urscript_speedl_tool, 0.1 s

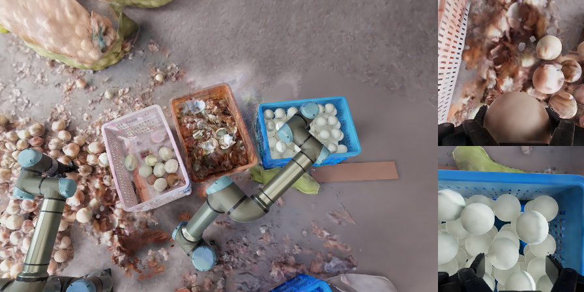R 394 1281 487, 1 100 1, -99 1 -12, 76. L -746 1293 268, 0 100 -3, -82 -2 -57, 73. Camera 1612, 1 95 31, 100 -1 0

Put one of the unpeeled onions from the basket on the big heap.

speedl(in_tool([0.000, 0.000, 0.000, 0.00, 0.00, 0.00]), a=5) # right
rq_move(34) # right
speedl(in_tool([-0.009, 0.252, 0.091, 0.01, 0.01, -0.11]), a=5) # left
rq_move(161) # left
